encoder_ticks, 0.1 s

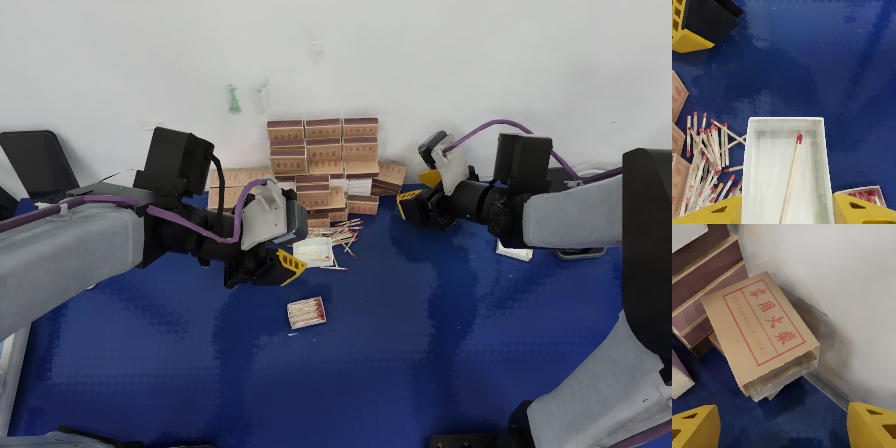R joints -5 106 40 20 -40 -31, 390 -155 32, 57 60 -56, 70 -71 -5, 52. L joints -15 88 44 -22 51 60, 256 30 96, 4 -82 -58, -100 -6 1, 31. Camera 30 -2 604, 46 -4 -89, -4 -100 2
1995,3253,2499,2271,1588,1697,52,1882,3051,2546,1793,2633,2733,31

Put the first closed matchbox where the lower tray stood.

1995,3247,2487,2323,1588,1708,53,1882,3051,2546,1793,2633,2733,24
